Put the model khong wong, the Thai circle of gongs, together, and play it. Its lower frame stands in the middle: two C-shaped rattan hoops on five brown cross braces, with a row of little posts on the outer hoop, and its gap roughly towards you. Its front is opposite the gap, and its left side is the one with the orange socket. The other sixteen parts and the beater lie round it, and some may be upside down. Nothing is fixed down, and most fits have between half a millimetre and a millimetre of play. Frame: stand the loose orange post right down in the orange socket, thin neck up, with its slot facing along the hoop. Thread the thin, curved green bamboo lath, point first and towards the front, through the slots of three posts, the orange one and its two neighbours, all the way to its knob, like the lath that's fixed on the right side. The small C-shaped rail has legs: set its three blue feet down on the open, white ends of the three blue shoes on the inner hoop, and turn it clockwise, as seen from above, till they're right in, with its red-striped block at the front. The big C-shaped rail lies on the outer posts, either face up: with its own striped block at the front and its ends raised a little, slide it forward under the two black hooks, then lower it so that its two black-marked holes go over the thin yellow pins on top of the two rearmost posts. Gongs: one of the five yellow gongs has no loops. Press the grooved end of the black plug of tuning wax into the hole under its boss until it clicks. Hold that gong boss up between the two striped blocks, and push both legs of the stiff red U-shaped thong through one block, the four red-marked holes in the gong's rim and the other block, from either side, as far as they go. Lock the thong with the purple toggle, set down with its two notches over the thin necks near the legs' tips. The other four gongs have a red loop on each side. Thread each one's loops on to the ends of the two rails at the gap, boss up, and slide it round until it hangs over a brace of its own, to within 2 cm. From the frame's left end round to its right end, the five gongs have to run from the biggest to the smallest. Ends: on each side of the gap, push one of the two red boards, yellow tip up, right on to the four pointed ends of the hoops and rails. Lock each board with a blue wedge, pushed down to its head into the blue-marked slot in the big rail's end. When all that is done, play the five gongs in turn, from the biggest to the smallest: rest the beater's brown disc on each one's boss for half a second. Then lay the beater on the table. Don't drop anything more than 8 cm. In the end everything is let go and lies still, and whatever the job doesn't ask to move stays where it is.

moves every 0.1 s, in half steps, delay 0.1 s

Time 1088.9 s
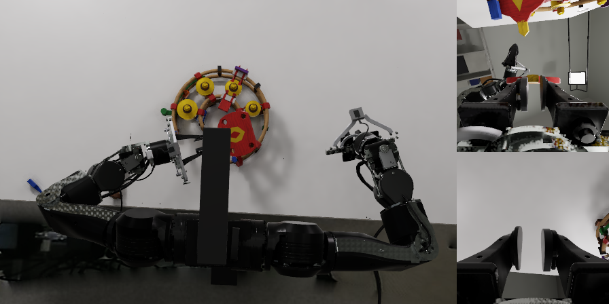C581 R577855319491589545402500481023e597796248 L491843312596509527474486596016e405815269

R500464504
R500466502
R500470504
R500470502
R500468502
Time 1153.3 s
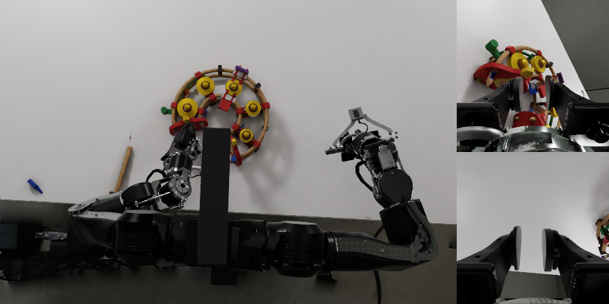C581 R577856319492589546402501481025e597797248 L474856324511547587555424534031e418830263

L502494492e493490516
L504502492
L506502490
L505504488
L505504488
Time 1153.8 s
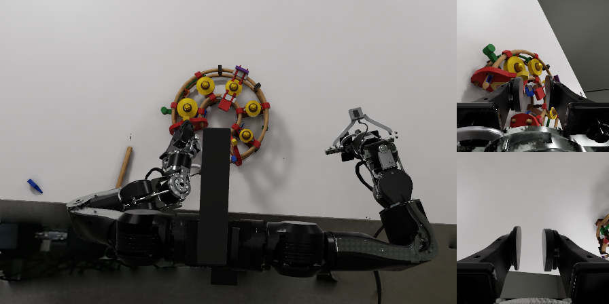C581 R577856319492589546402501481025e597797248 L473854324511547588555424534031e417829265

L504506490
L504504494
L502504496
hold
hold
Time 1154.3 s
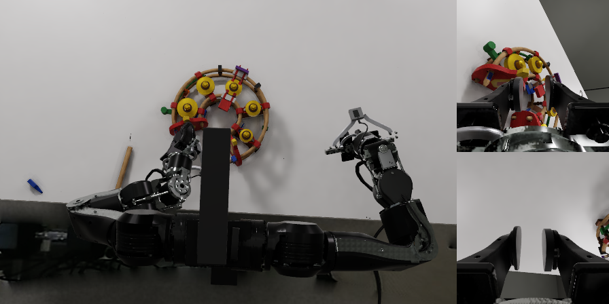C581 R577856319492589546402501481025e597797248 L474855324512547587555424534031e417829265

L496502500498498500500e500502498
L482508507496490496500e500502494
L463514516492478490500e497500488
L441520524487466487500e497500484
L419526525483456485500e495500480
L405526524481448479500e493498476
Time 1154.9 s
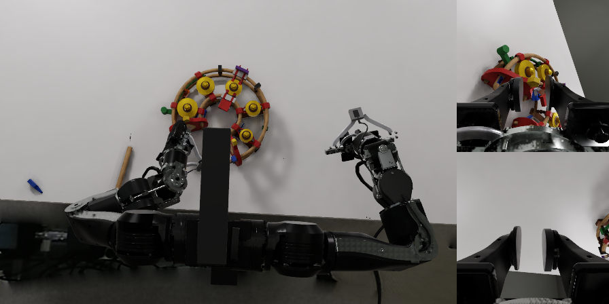C581 R577856319492589546402501481025e597797248 L465859326501556583539424551031e417829262

L395526520481442475500e493498472
L387526515483438473500e493498470
L384524505485436471500e493496470
L386520497485436469500e493494470
L394514490489438468500e493494472
